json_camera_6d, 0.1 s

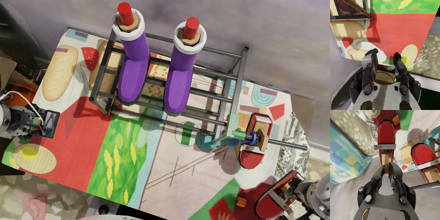R 338 217 695, 6 26 96, -67 -70 23, 11. L -353 42 800, 34 13 93, -22 97 -6, 39. Camera 960, 0 -22 -98
{"right": {"position": [0.338, 0.217, 0.695], "rotation": [-0.738, 0.662, -0.130, -0.671, -0.703, 0.234], "gripper": 0.011}, "left": {"position": [-0.353, 0.042, 0.800], "rotation": [0.915, 0.183, -0.361, -0.218, 0.974, -0.060], "gripper": 0.039}}

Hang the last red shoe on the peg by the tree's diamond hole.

{"right": {"position": [0.359, 0.195, 0.685], "rotation": [-0.628, 0.773, -0.090, -0.771, -0.603, 0.205], "gripper": 0.000}, "left": {"position": [-0.353, 0.042, 0.800], "rotation": [0.915, 0.182, -0.360, -0.218, 0.974, -0.060], "gripper": 0.040}}
